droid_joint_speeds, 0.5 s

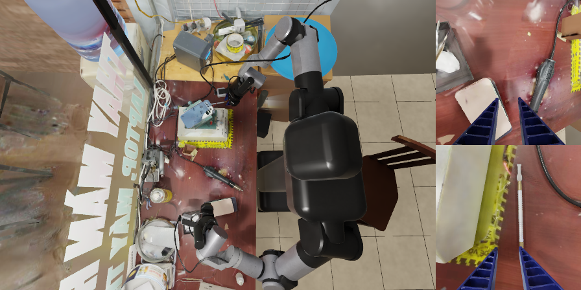R joints -14 -96 61 -110 -33 15 -33, 266 -435 41, 44 7 -90, 15 -99 -1, 30. L joints -28 37 -13 -103 60 87 64, 386 133 124, 18 -45 -87, -15 -89 43, 28. Camera 322 78 1220, 0 -22 -98, -100 2 0

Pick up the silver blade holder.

[-0.68, 0.04, 0.52, 0.22, -1.06, 0.13, -0.89, 0.71, 0.41, -0.33, 0.14, -0.48, -0.12, -0.25, -0.67, 0.72]
